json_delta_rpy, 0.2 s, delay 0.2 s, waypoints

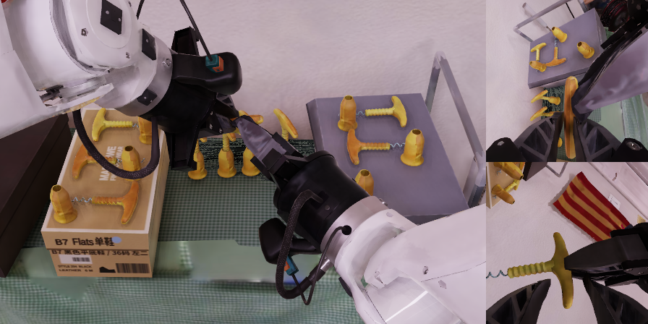R 504 15 306, 77 63 11, -45 41 79, 39. L 517 42 295, 45 -49 -75, -86 -2 -50, 13. Camera 14 5 728, 71 3 -70, 3 -100 -2

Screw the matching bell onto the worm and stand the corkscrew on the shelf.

{"right": {"position": {"x": -7.2, "y": -6.1, "z": -0.6}, "rotation": {"roll": -0.2, "pitch": -0.1, "yaw": 0.0}, "grip": 0.53}, "left": {"position": {"x": -0.3, "y": 0.1, "z": -0.8}, "rotation": {"roll": 0.2, "pitch": 0.2, "yaw": 0.0}, "grip": 0.00}}
